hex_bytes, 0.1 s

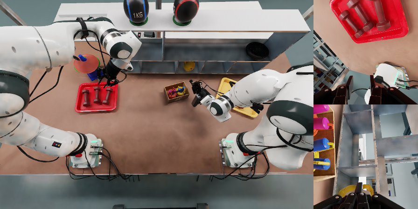R 249 787 475, -51 11 85, 1 -99 13, 1. L -341 648 372, -67 64 -38, 74 51 -44, 34. Camera 935, -1 94 35, 100 1 0

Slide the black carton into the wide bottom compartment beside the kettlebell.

7C472976A84C7FA7FFFFD8968E272D9369728199BB
